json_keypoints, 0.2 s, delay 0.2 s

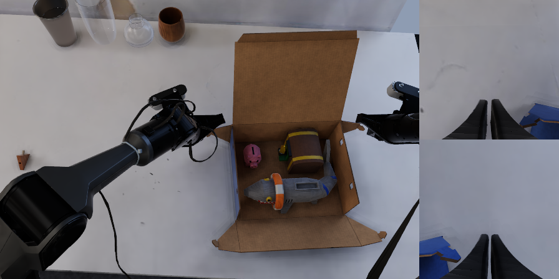R 428 -375 71, 40 16 -90, -16 -96 -24, 2. L 388 53 88, 41 -8 -91, 32 -92 23, 4. Camera -3 3 857, 44 1 -90, 5 -100 2
{"right": {"points": [380.3, -393.9, 179.7, 429.6, -364.3, 73.8, 426.1, -385.0, 68.6]}, "left": {"points": [338.3, 62.3, 197.3, 391.4, 41.8, 91.0, 383.9, 63.4, 85.7]}}

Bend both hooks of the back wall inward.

{"right": {"points": [381.7, -392.4, 183.3, 431.5, -361.8, 77.9, 428.0, -383.1, 72.4]}, "left": {"points": [338.3, 52.4, 184.9, 392.1, 31.3, 79.1, 385.0, 52.3, 73.8]}}
